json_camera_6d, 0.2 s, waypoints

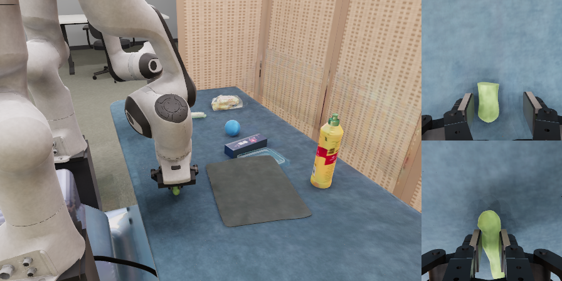R -103 128 885, -7 60 80, -98 9 -15, 16. L -181 -41 1199, 7 95 30, -93 17 -31, 44. Camera 573, 0 -87 -48
{"right": {"position": [-0.103, 0.128, 0.885], "rotation": [0.162, 0.797, -0.582, -0.984, 0.088, -0.154], "gripper": 0.016}, "left": {"position": [-0.181, -0.041, 1.199], "rotation": [0.350, 0.253, -0.902, -0.934, 0.170, -0.314], "gripper": 0.044}}

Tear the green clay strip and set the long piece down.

{"right": {"position": [-0.098, 0.131, 0.890], "rotation": [0.155, 0.803, -0.576, -0.986, 0.086, -0.144], "gripper": 0.001}, "left": {"position": [-0.178, -0.040, 1.203], "rotation": [0.335, 0.261, -0.905, -0.939, 0.167, -0.300], "gripper": 0.044}}
